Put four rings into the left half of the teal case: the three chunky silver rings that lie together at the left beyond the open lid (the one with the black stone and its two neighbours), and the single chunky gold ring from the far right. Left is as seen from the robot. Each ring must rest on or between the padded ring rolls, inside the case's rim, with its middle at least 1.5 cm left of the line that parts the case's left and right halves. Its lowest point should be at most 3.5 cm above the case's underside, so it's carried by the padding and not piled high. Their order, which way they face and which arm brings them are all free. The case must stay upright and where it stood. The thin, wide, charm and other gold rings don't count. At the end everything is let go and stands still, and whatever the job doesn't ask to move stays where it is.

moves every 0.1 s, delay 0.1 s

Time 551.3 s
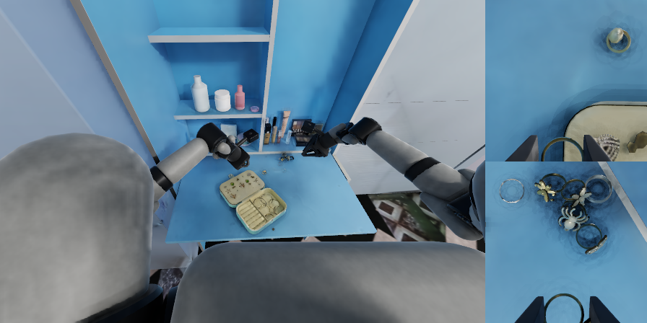C546 R566629380451583526546499589021e606570282 L506629366545584532558500419020e436581285

R490498477 L499501478
R490495480 L502500477499501501490
R488494473500499500490 L502499470499501502490
R483495465499498500490 L504500463
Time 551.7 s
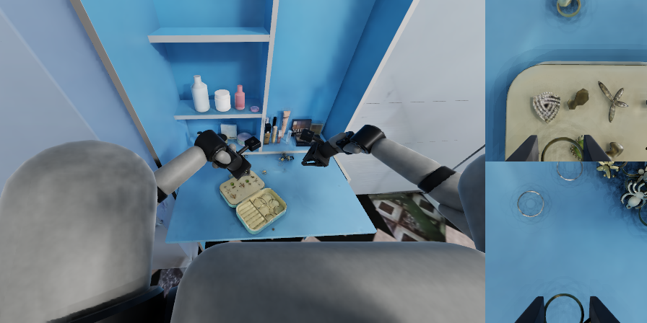C546 R563630369453585525546499589021e611570275 L507629356543585530557500418020e433583280

R491497479 L501501477
R492496480499500499490 L501502476499501502490e492497493
R488495473 L501499471499502503490e490494492
R482494466 L504498464499503502490
